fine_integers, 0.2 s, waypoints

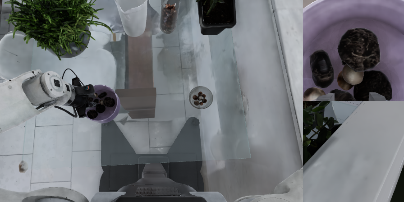R 563 -500 409, 72 41 -56, 50 -87 1, 79. L 332 250 96, 9 -30 -95, -97 -26 -1, 25. Camera 157 12 855, 22 0 -97, 0 -100 0
56319,-49999,40869,-24953,-6750,-13306,7947,33215,25039,9630,23245,-17872,3751,2451

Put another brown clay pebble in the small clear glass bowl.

56319,-50000,40869,-24953,-6750,-13306,7960,33169,24938,9714,23282,-17773,3778,2422
